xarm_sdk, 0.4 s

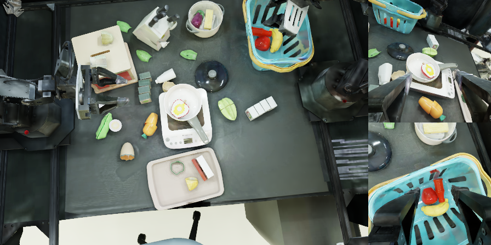R 188 -242 185, 33 40 -85, 91 -36 19, 44. L 5 163 187, 2 -98 -21, -92 -10 38, 60. Camera -219 24 783, 21 -1 -98, -9 -100 -1
right.set_servo_cartesian([187.7, -242.4, 185.4, 167.5, -29.2, 74.8])
right.set_gripper_position(616)
left.set_servo_cartesian([4.9, 163.2, 187.0, 119.1, -64.2, -25.5])
left.set_gripper_position(850)

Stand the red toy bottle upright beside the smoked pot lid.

right.set_servo_cartesian([215.0, -253.6, 130.3, 169.0, -28.5, 74.2])
right.set_gripper_position(605)
left.set_servo_cartesian([4.9, 163.2, 187.1, 118.9, -64.2, -25.3])
